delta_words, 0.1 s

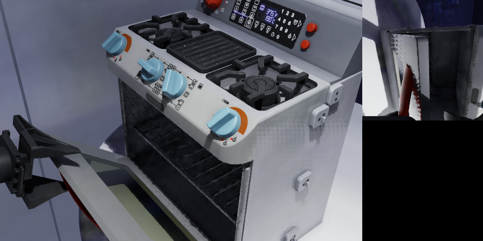R -188 470 510, 76 29 59, 26 -96 13, 74. Camera 670, 0 58 81, 100 0 0

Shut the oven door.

R right 20 up 39 away 13 tipaway 2 tipright 9
